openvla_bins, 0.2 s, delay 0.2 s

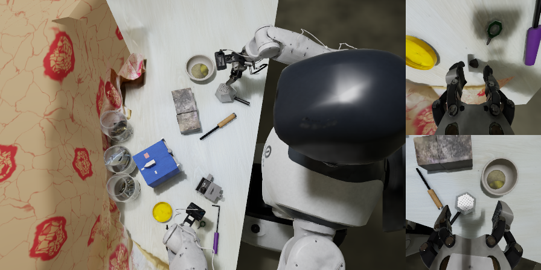R 94 -264 1181, -57 30 76, -15 -95 27, 100. L -69 401 1099, 0 27 96, 85 51 -14, 41. Camera 1206, 0 -27 -96

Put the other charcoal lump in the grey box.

128 128 128 128 128 128 213 128 129 133 128 128 128 88
